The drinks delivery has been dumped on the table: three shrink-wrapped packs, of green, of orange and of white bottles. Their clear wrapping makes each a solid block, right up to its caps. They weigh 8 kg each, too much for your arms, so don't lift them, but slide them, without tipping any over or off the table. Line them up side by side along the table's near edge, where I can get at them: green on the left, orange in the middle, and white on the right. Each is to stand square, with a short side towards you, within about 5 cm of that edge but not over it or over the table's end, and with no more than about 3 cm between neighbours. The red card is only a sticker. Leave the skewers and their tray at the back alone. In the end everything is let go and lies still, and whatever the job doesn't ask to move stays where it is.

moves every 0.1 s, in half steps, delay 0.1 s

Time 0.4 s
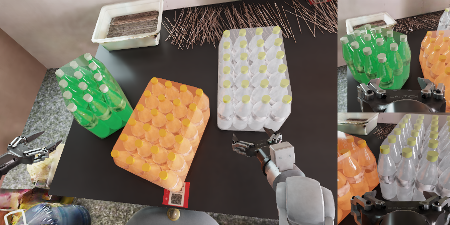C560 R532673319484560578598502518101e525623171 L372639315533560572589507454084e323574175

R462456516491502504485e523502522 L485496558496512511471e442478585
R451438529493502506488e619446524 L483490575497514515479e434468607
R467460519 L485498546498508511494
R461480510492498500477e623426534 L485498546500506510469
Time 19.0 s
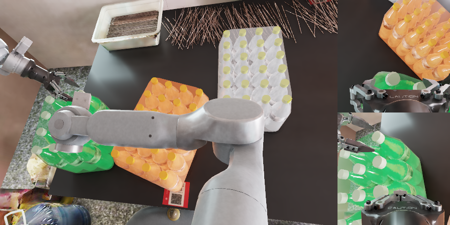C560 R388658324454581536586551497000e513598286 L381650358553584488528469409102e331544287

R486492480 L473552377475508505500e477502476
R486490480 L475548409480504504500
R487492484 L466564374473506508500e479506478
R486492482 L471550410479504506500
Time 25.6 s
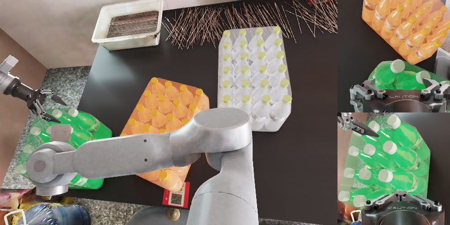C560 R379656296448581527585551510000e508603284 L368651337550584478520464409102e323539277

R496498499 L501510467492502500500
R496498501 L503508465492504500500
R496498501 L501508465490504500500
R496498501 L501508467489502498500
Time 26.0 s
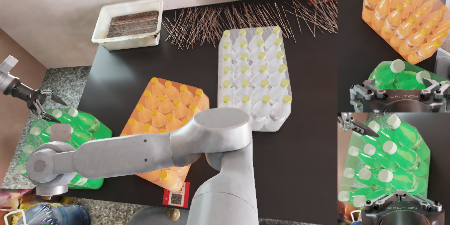C560 R379656296448581527585551510000e508603284 L368651337550584478520465409102e323539277

R496498501 L501508467489502498500
R496498501 L501510467492502500500
R496498501 L503510467492502500500
R496498501 L503510467490502500500
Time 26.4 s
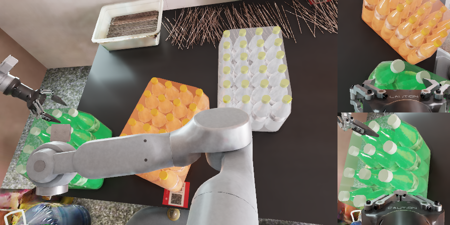C560 R379656296448581527585551510000e508603284 L368651337550584478520464409102e323539277

R496498499 L503508467490502500500
R496498499 L501508467490502500500
R496498501 L501510467492502500500
R496498501 L501510467492502500500
R489500498 L503508477494500499500
R483502495502498502500 L501508485498498500500
R478502492503496504500 L498508492500496500500
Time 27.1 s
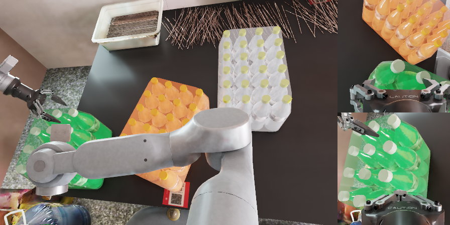C560 R379657296448581528585551511000e508603284 L369651337550584479521465409102e323539276

R473498487501496506500e487508497 L495506497500496502500
R475498487501496504500 L495506497
R464494485503498505500e475512497 L497504495
R468494482501502506500 L492504491500502500500
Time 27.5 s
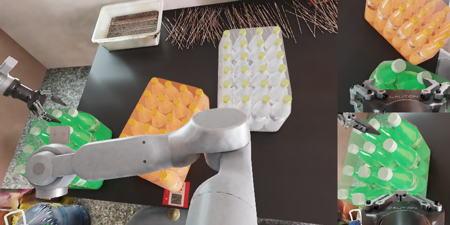C560 R378658295449581528586550512000e507603284 L368652337550585480523465409102e322539275

R469488478499502506500 L490502490500504500500
R471488479501502506500 L492500489
R474488483 L494500491
R478486484499496504500 L496502493498502500500
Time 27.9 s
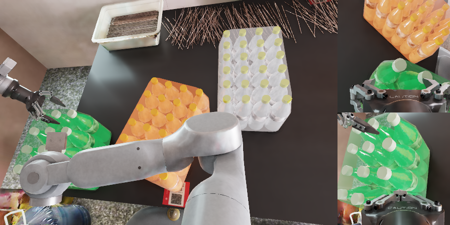C560 R376658294450581530586550509000e504605283 L367652336549585480521466408102e322539275

R481486486499496504500 L499502494
R479486488501496506500 L499502494
R480488492501496506500 L497502495
R480488492499496506500 L493502495
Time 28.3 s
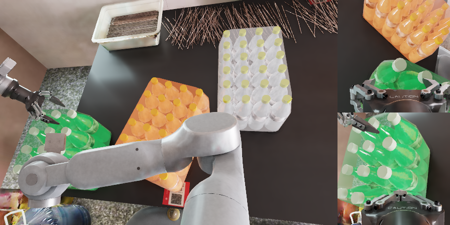C560 R376658293450581530586550509000e503605283 L367652336549585480521466408102e322539275

R480488492499496506500 L495502495
R482488493 L495502497
R483488495 L497504496
R483488495 L497504496
R483488495 L497502496
R483488495 L497502496
R483488495 L497502496
R483488495 L497502496
R500488498500500502500 L503492514500500500500
R515488501 L506480531502500498500
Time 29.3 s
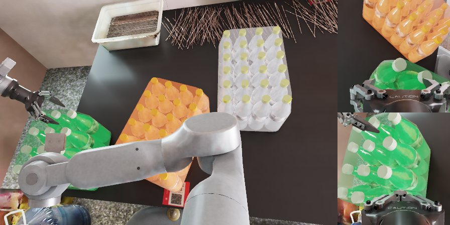C560 R376658293449581530586550509000e504605283 L366652336549585479520465408102e322539275

R526490505500502500500 L525462540508504498488
R535500513501504496500 L543450540513508502488
R531502512501504494500 L550450533513510502491
R542488516501506496515 L557464531513512502470
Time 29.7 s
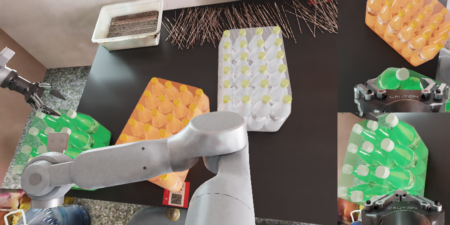C560 R380656292450581530586550509000e507604283 L371645342548586481518469407091e324536277

R553474520501510496515 L564476534513514502472
R558468523501510496513 L570478535515514501480
R562478522499512496537e543466512 L566482535515514503466
R573490526501514496534e553464508 L566484533515514503470
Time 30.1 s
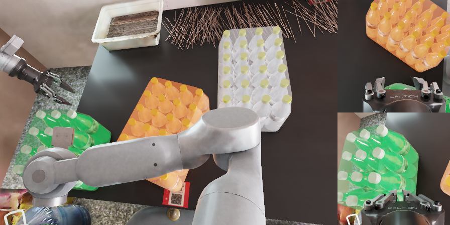C560 R389652295453582532588548504018e513601284 L382641348545588484510478403059e328533281

R577496527503512493524 L571484536515514501479
R548500515501508496508 L544490524508510500494
R548498517499510496535 L544494524508510500473
R564498524499512496534e547466501 L552494532513510502474
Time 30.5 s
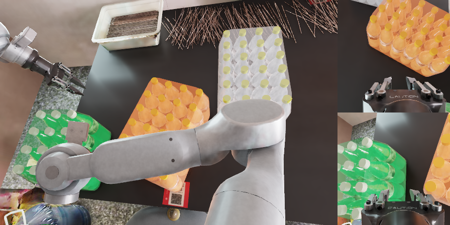C560 R401651299458583536589546498052e522596284 L392640353542590487502485401029e333531286

R577498529501514494524e557458499 L569490539515514503483
R549498521503508495508 L546492523510510500500
R550502514501508496522 L544494524510510500495
R565502519499512496520 L552496532513510502495
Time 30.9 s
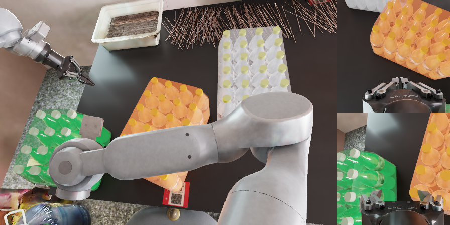C560 R412650302462584539589544491083e530591283 L402639358540591491495492400003e339530290

R579500527499514494515e555460489 L573492538515514501500
R549498519501510496505e531458502 L544494526510508500500
R549498521503510495500 L542494526511508502500
R563500520501510496500 L554496534513512502500
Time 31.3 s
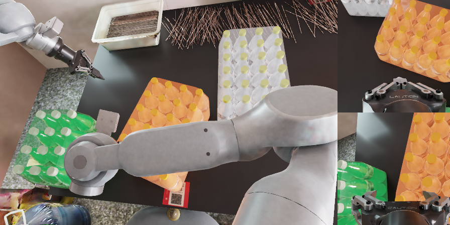C560 R423650306467585541590542485100e538586281 L411639363538592495489499401000e345530295

R579500527501514494500 L573492536515516501500
R548498517499508496500 L542494526508508500500
R548498517499510496500e531468490 L544494526508508500500
R564498524501512496500e541462481 L554496534513510502500
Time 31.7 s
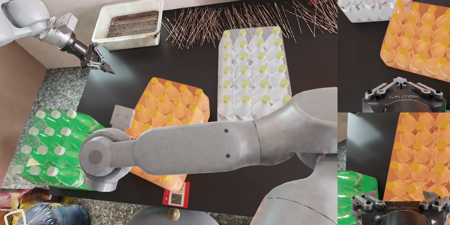C560 R434650309472586543589539479100e546583277 L420640368536593498481505402000e352530299

R579498527503514493500 L573494536515514501500
R550500514499508496500 L544492526510508500500
R550502514499508496500 L542498526510508500500
R566500523501512496500 L554504534513512502500
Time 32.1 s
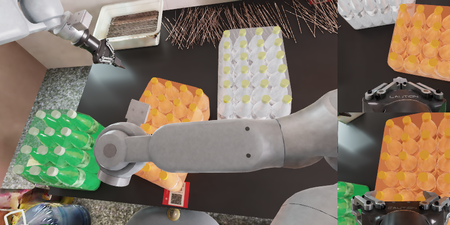C560 R445650312478587544589537473100e553577273 L430640374534594503474512404000e359530303

R579500527501514496500e542470465 L572506534515514501500
R548498517502510498500e525472483 L546500525510508500500
R550504516501510496500 L540506524508508500500
R563508518499510494500 L552516532511510502500
